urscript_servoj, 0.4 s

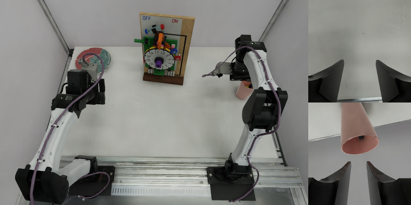R joints -4 114 108 -73 17 -90, 415 -412 184, 16 -29 -94, 98 -7 19, 31. L joints -6 62 59 -43 -1 -1, 286 283 205, 70 -6 -71, -8 -100 0, 60. Camera -169 18 962, 49 2 -87, 1 -100 -1
servoj([-0.0625, 1.9843, 1.8870, -1.2820, 0.2933, -1.5704]) # right
rq_move(167) # right
servoj([-0.1010, 1.0796, 1.0332, -0.7433, -0.0190, -0.0137]) # left
rq_move(88) # left

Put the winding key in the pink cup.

servoj([-0.0428, 1.7995, 1.7361, -1.2257, 0.1230, -1.2096]) # right
rq_move(165) # right
rq_move(87) # left
